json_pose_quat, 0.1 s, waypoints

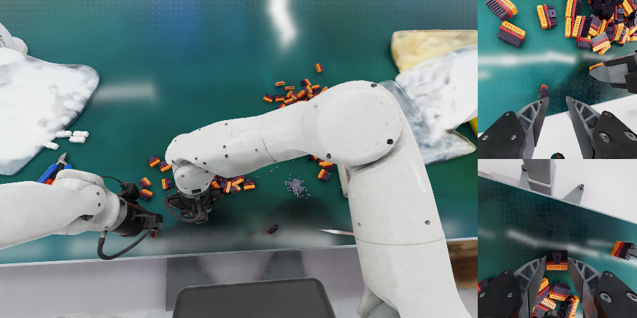R 291 119 34, -15 8 -99, -22 97 11, 32. L 241 229 62, 3 -29 -96, -7 -95 29, 30. Camera 85 10 713, 48 -3 -88, -6 -100 0
{"right": {"position": [0.291, 0.119, 0.034], "rotation": [0.069, 0.113, -0.990, -0.046], "gripper": 0.032}, "left": {"position": [0.241, 0.229, 0.062], "rotation": [0.148, 0.988, -0.031, 0.018], "gripper": 0.030}}

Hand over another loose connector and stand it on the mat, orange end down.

{"right": {"position": [0.288, 0.126, 0.043], "rotation": [0.108, 0.008, -0.991, -0.081], "gripper": 0.025}, "left": {"position": [0.242, 0.220, 0.070], "rotation": [0.244, 0.969, 0.039, 0.029], "gripper": 0.031}}
